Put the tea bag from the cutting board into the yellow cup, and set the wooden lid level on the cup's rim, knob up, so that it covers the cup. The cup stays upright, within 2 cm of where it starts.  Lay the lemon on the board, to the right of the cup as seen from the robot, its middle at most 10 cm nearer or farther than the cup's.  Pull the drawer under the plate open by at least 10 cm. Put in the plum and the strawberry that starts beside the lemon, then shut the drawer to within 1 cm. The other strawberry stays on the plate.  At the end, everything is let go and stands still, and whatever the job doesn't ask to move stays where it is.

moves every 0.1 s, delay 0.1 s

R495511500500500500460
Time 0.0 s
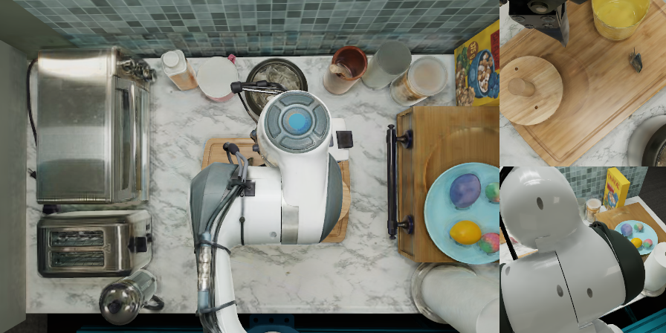C586 R507691260502600493577494436086e506600145

R491521501501500500460
R480544502502500500462
R471563502503500501473
R464579501503500501484
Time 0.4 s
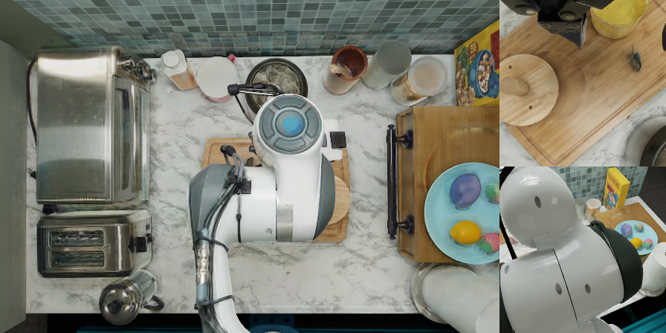C586 R505697260502600494577495437057e505601147

R461587500504500501493
R461586500504501502500
R463582500504501502500
R471563500503502501500
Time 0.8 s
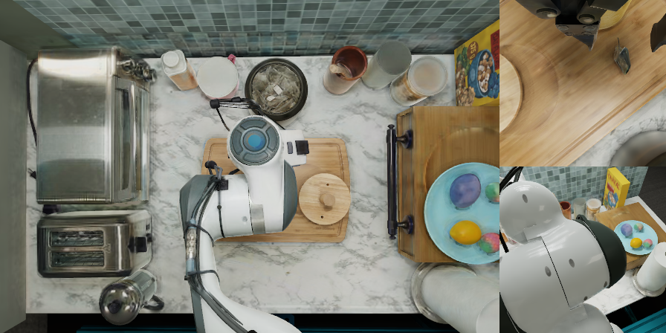C586 R494723261501600497578497438045e504603153

R478546501502502501500
R487524501
R494509502
R498500502
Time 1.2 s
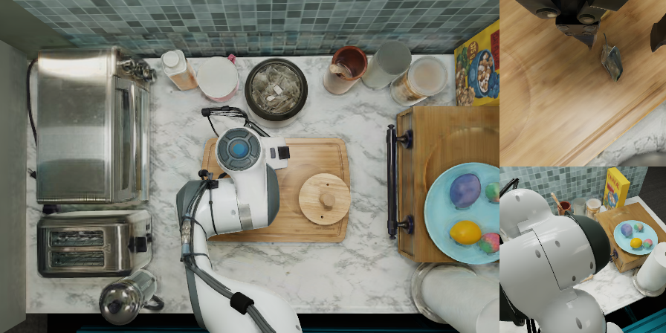C586 R487738261500600498578499437045e502606159

R499497501
R499497501
R499497501
R499498500
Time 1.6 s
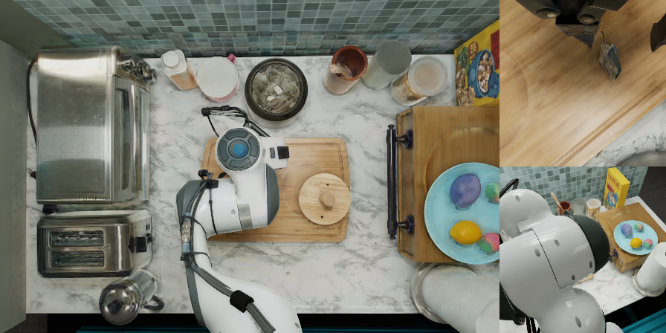C586 R487738261500600499578499437045e502606160

R499498499
R499498498
R500498498
R500499497
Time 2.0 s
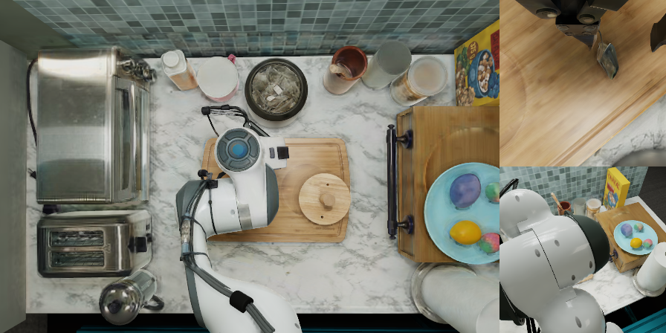C586 R487738262500600499577500436045e502606160

R501500498
R501500498
hold
hold
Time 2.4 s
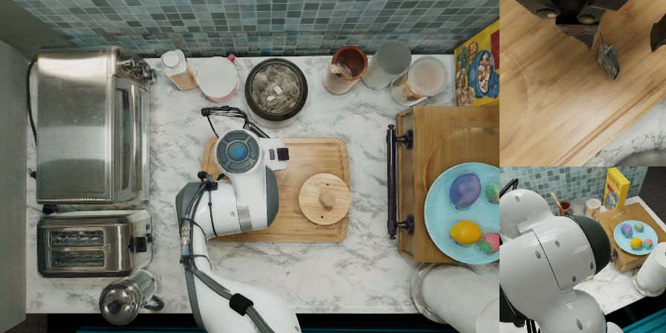C586 R487738261500600499577500436045e502605159

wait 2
R500511501
R500521501
R500537501
R500551502
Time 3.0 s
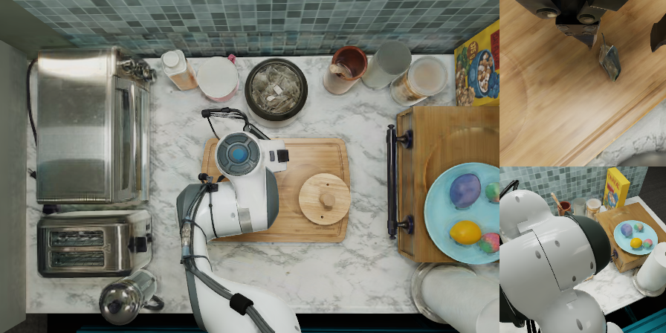C586 R487739260500600500577500436045e502606160

R501552503
R501547504
R502535505
R502525506
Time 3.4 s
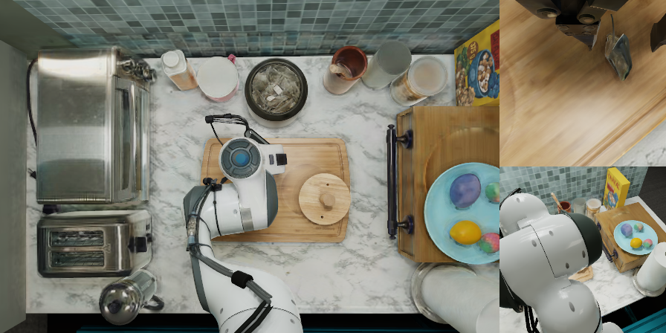C586 R486752259499600500577500436045e502609165

R503516506
R503512507
R503508506
R503507506
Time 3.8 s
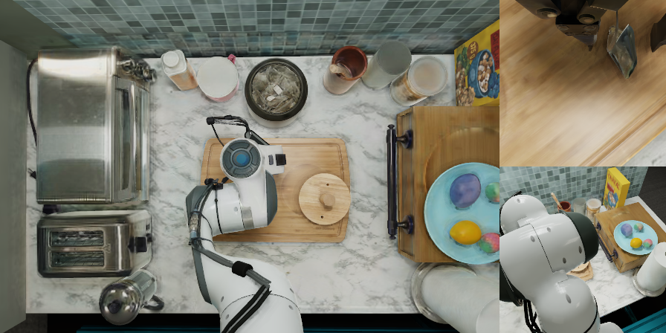C586 R486756260499600500577501436045e501611168

R503506506
R503506506
R504506506
R503506506
R503506506
R502504506
R501502505
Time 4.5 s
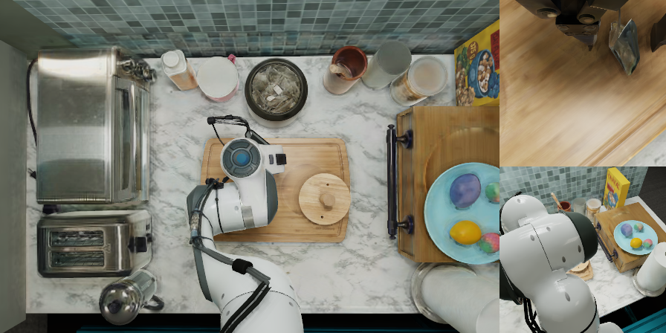C586 R487758260500600500577500436045e501611169

R500501503
hold
hold
R500498499
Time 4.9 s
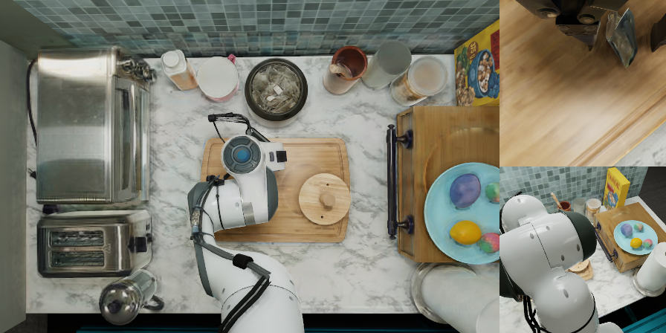C586 R487758261500600500577500436045e501612171

R500499498
R500499498
R500499498
R500499498
R501499498
R501499498
R501499498
R500499498
R500499498
R500499498500500500460
R500499498500500500460
R500499498500500500460
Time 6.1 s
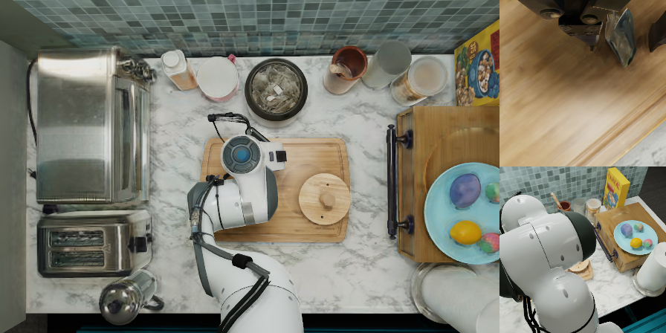C586 R487758262500600500577500436037e501612171

R500499498500500500468
R500499498500500500478
R500499498500500500479
R500499498500500500480
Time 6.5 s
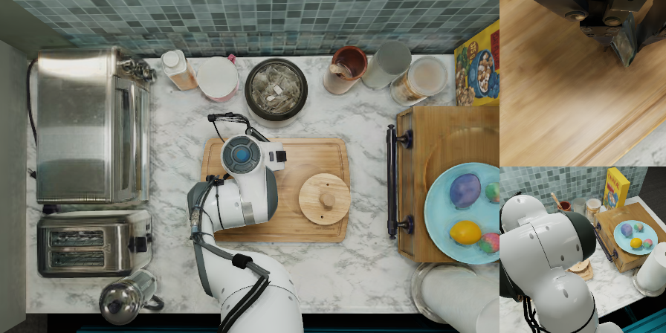C586 R487758261500600500577500436020e501612170

R500499498500500500480
R500499498
R500499498
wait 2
R500487500
R500475500
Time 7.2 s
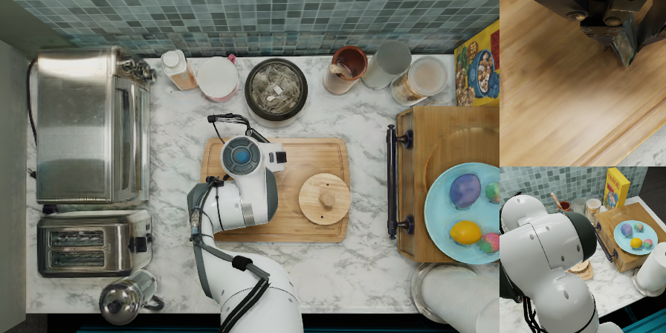C586 R487758261500600500577500436019e501612169

R500451500
R499432501
R497424495
R494423490
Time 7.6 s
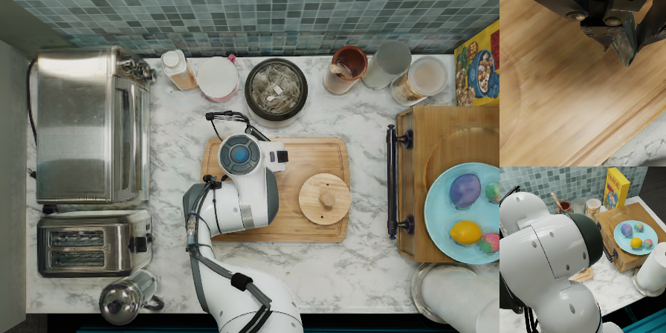C586 R488746261501600500577499436019e502608163

R487446473
R482468459
R477496444
R476514434
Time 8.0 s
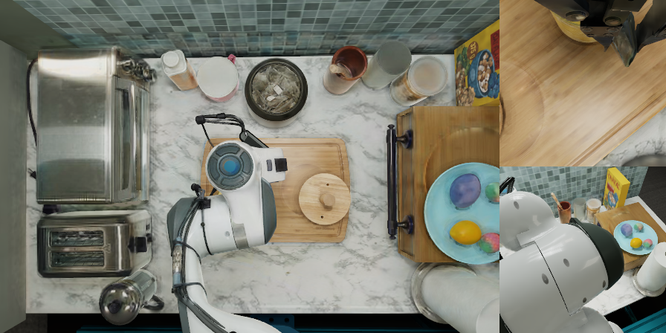C586 R486728254502600500577498437019e502601149

R479518443
R483515458502500503490
R489508478503501503490
R492503493503501503490
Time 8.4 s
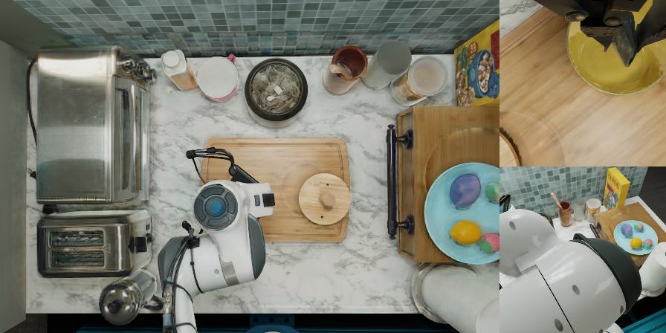C586 R481733236503600497578496437019e502599138

R493500502503501503490
R492500507503501503490
R492500508503501503490
R492500508503501503490
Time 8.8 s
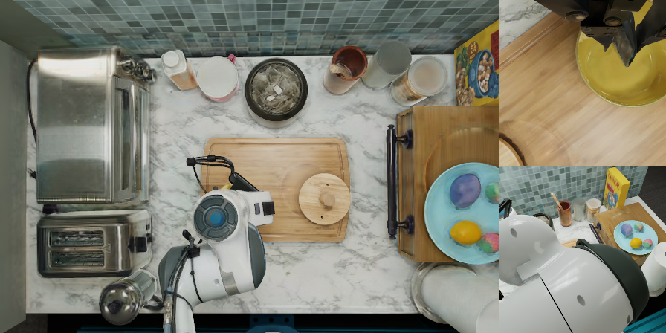C586 R481733234503600498577497437019e502598136

R494501506502500503490
R496501504
R499501503
R501501502
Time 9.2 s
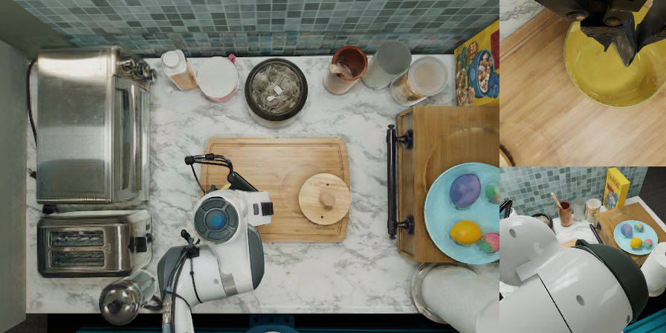C586 R479733235500600500577500436019e502598136

R502501502
R501501501
hold
hold
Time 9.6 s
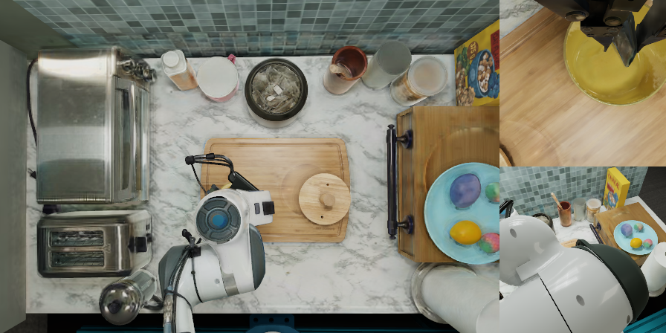C586 R479733235500600500577500436019e502598136

hold
hold
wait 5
R500510501
R500521501
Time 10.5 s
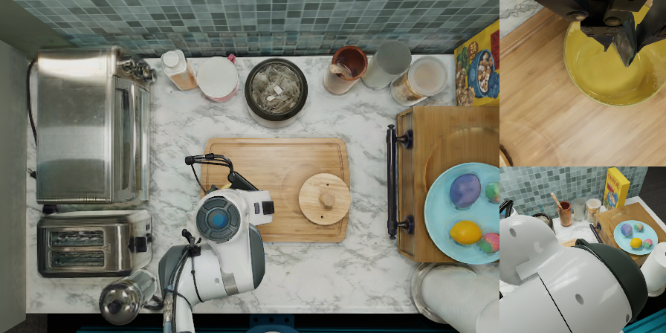C586 R479733235500600500577500437019e502599137

R500534501
R500543499
R501544498
R501540498
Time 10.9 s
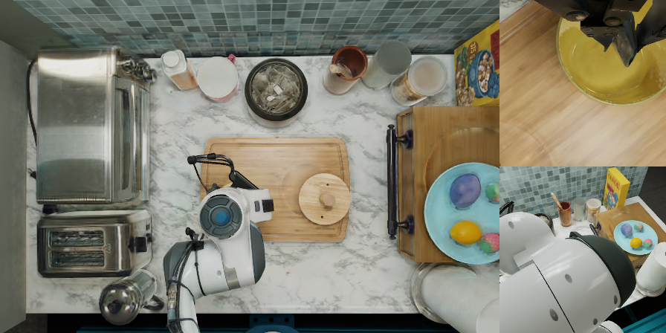C586 R479742236499600500577501437019e501600142

R502530499
R502521500
R503513500
R503508500
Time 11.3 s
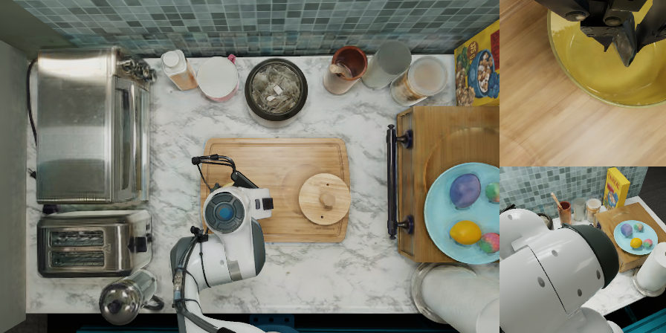C586 R478751236498600499577501436019e501602150

R504504500
R504502499
R504500499
R504500499
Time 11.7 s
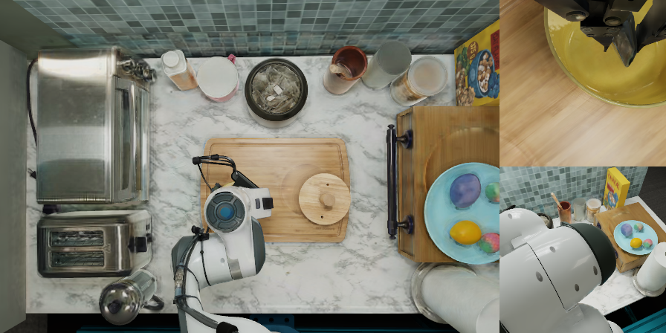C586 R478753236498600499577501436019e500602151

R504500499
R504500499
R503500499
R502500499
R502500499
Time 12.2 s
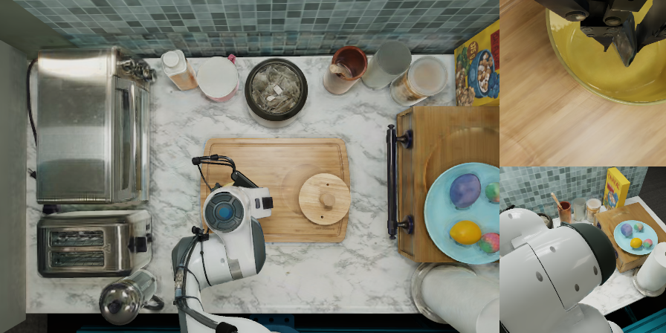C586 R479753236499600500578501437019e500602151

hold
hold
hold
hold
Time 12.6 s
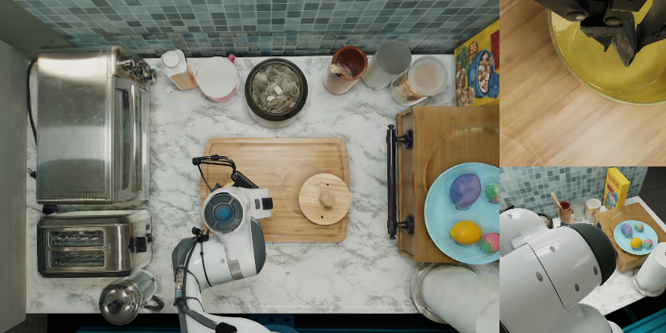C586 R479753236500600500577500437019e500602151

hold
R500499500500500500514
R500499499500500500514
R500499499500500500514
R500499500500500500507
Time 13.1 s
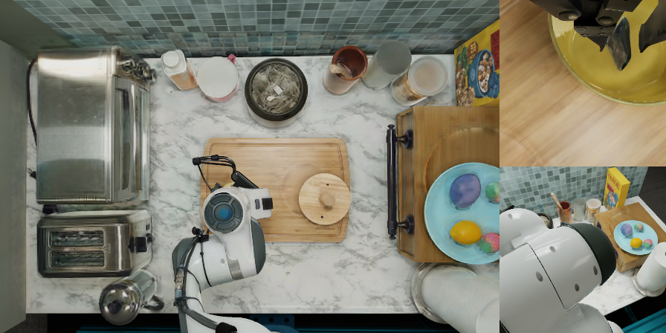C586 R479753236500600500577500437030e500602151

hold
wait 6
R500486499
R500473499
R500450498
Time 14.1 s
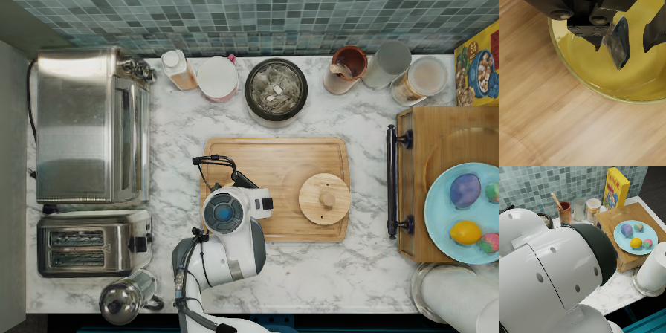C586 R479752236500600501577501437033e501602149

R500431496
R508429496498500500524
R515434496498500501524
R536458496498500501521
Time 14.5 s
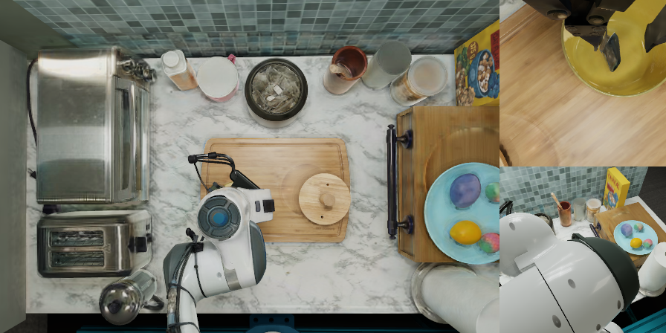C586 R481735237501600502577500436041e502599139

R554480497497499502511
R572498498497499502500
R582508498496498502500
R586512497497498502500
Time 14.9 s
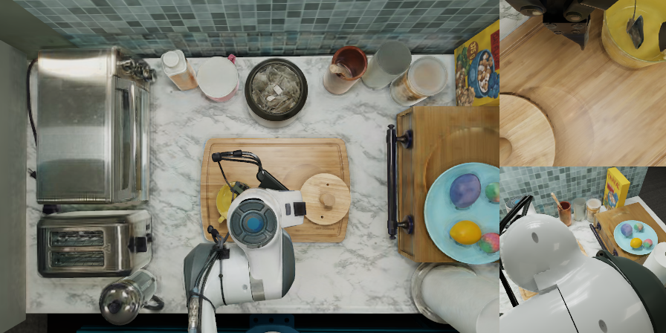C586 R498727237501600502576500435057e505598131

R586512499497498501500
R582512501498497501500
R578512504498497500500
R561510509499497500500
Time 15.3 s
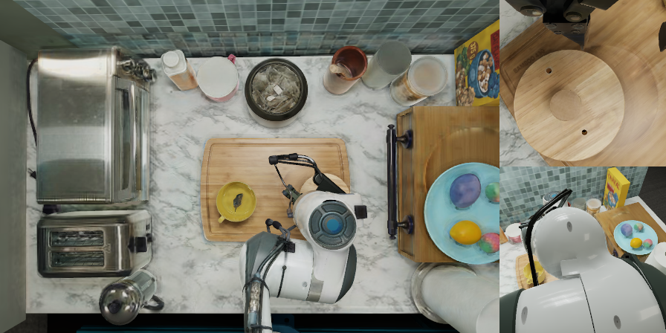C586 R525729235500600501575500434057e508598132

R547509512499497500500
R527507513499497500500
R513506512499497500500
R505505511499497500500
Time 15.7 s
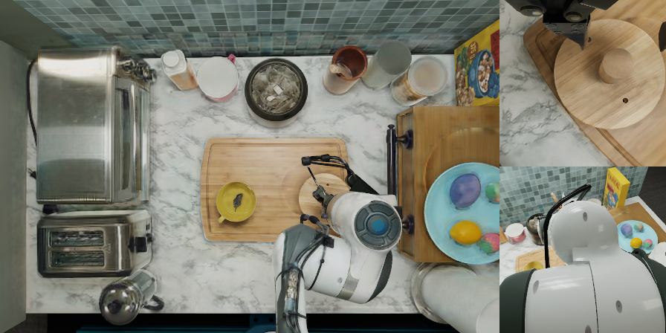C586 R539730234500600500575500434057e511598135

R503504510500497500500
R502504510500497500500
R502503509500497500500
R502504508
